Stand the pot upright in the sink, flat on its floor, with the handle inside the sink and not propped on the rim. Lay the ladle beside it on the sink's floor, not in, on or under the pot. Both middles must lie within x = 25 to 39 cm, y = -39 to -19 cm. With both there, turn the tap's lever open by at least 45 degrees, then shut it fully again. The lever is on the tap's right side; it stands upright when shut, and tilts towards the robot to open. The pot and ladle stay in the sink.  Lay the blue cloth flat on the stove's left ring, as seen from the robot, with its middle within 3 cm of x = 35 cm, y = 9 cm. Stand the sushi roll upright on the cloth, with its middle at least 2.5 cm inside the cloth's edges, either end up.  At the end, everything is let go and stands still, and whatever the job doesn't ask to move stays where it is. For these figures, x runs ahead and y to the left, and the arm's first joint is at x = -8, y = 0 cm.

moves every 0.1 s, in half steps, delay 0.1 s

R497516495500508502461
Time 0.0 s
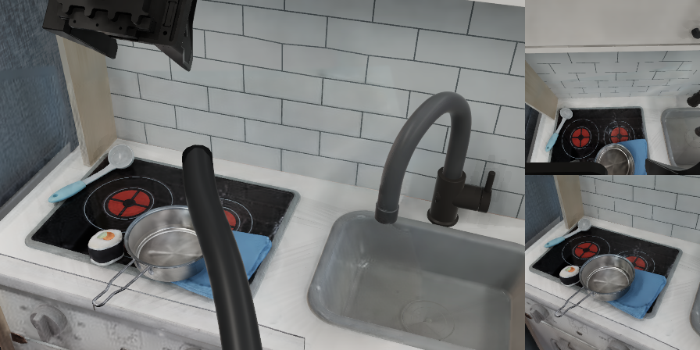C537 R474561384525566571594501466073

R492532488499514504461
R490552478499528506475
R483578469494538509500
R486586467494548513508
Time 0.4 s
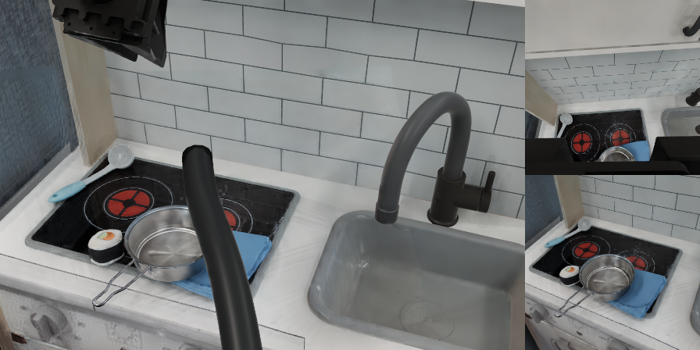C537 R473562384529563572592503460031

R490586466494554513500
R494580464498556512500
R494576464500558510500
R494574464500558510500
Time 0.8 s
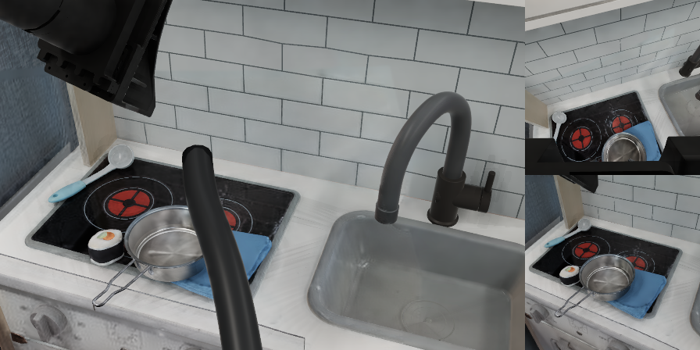C537 R470572381540566564580509441034

R494574464500558510500
R496572465503558509500
R496576465503560509500
R495578462503560507500
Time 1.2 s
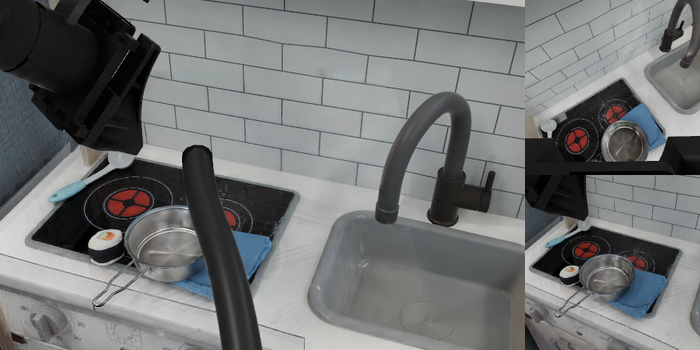C537 R467579378551567554562515423034

R495582462501558506500
R497586463501558506500
R497586463501558504500
R498582463504554503500
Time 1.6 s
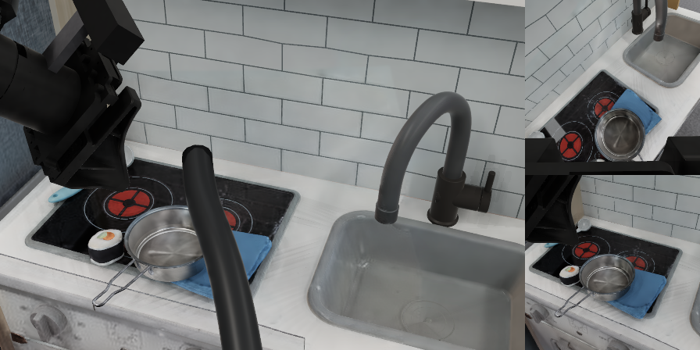C537 R465587375561568542539521410034

R502574466504548503500
R504564468502540500500
R505552472498530498500
R507548475496522497500
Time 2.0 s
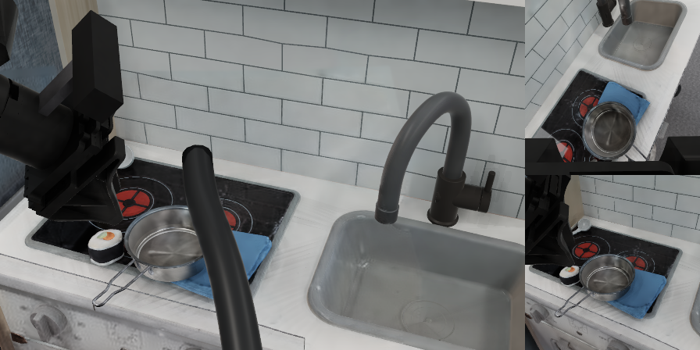C537 R463594373566568531518526405034

R509548475494516497500
R509550473491512496500
R509550473491510496500
R509548473491510496500
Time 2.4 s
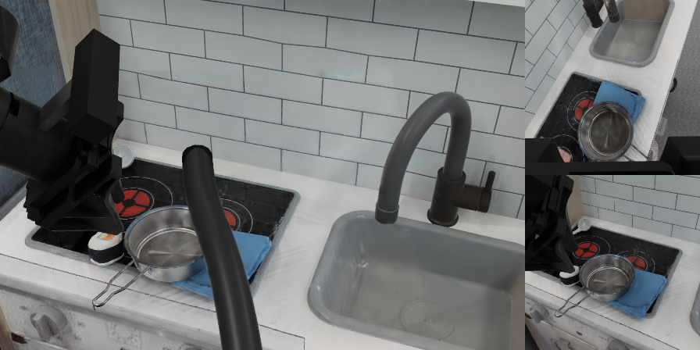C537 R464597372568568528510529405034

R511548473491510496500
R509544473489508496500
R509538473489506496500
R507532473489504496500
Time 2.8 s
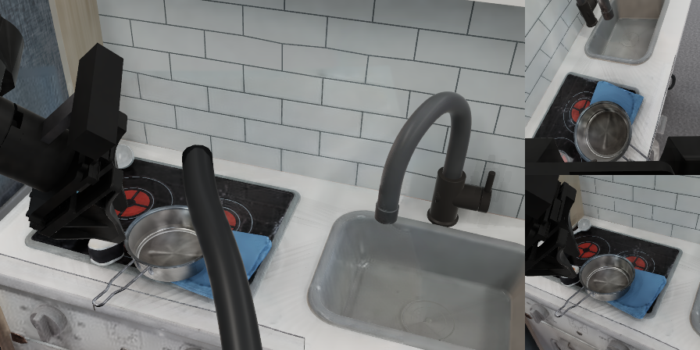C537 R464600372569568526506530405034

R507532473487502496500
R507532473487502496500
R507532473487502496500
R506526479488502498500
